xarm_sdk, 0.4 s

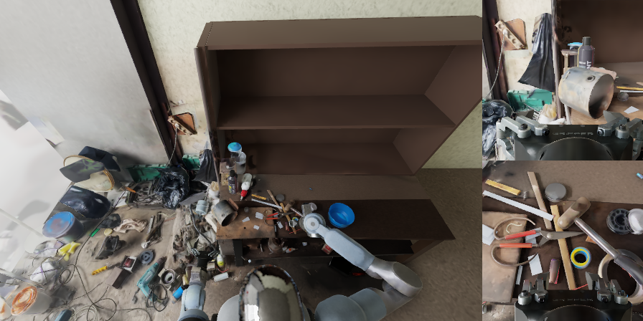R 508 -273 90, 43 4 -90, 4 -100 -3, 56. L 426 220 118, 96 -14 -25, -14 -99 -1, 103. Camera -43 63 1283, 66 -3 -75, -5 -100 0
right.set_servo_cartesian([507.6, -273.0, 89.6, -178.2, -25.8, 1.6])
right.set_gripper_position(458)
left.set_servo_cartesian([426.5, 219.8, 117.8, -178.2, -75.4, -9.9])
left.set_gripper_position(850)

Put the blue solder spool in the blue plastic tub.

right.set_servo_cartesian([533.6, -294.1, 90.0, -180.0, -15.5, 0.6])
right.set_gripper_position(452)
